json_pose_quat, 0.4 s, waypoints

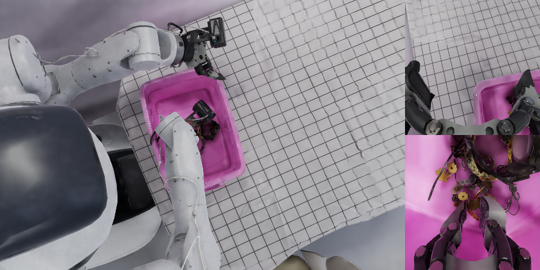R 300 70 34, 9 5 -99, 45 -89 0, 19. L 459 242 245, 80 -12 -59, -15 -99 0, 121. Camera 294 -64 1237, 5 11 -99, 96 -29 2
{"right": {"position": [0.300, 0.070, 0.034], "rotation": [0.012, -0.971, -0.233, -0.049], "gripper": 0.019}, "left": {"position": [0.459, 0.242, 0.245], "rotation": [0.033, 0.888, -0.067, 0.453], "gripper": 0.121}}

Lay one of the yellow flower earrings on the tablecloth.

{"right": {"position": [0.303, 0.068, 0.052], "rotation": [0.012, -0.971, -0.232, -0.051], "gripper": 0.000}}
